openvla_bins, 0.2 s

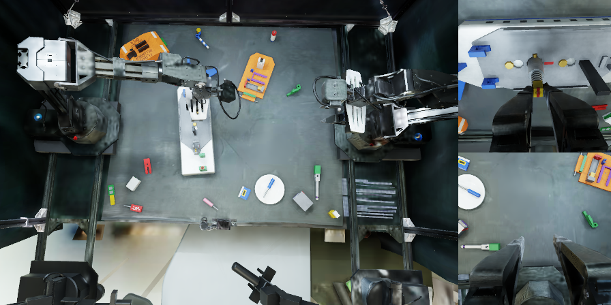R 255 -105 748, -47 15 87, 2 -98 18, 33. L -121 -149 906, -18 20 96, 9 98 -18, 11. Camera 963, 0 -18 -98

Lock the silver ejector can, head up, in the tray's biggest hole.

128 128 128 128 128 128 134 129 128 130 128 128 128 0
